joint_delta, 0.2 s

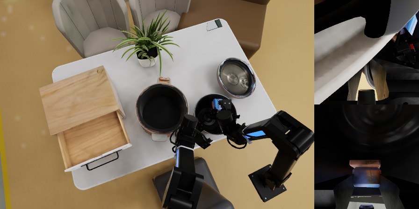R joints 12 118 32 41 30 26, 376 -256 123, 67 -33 -66, 43 90 0, 35. L joints -41 127 70 3 27 117, 330 -111 146, 12 -66 -74, 19 -72 67, 11. Camera 271 151 1064, 26 -11 -96, -39 -92 0

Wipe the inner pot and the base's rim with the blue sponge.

R502502502491535530465 L498501503494502501489
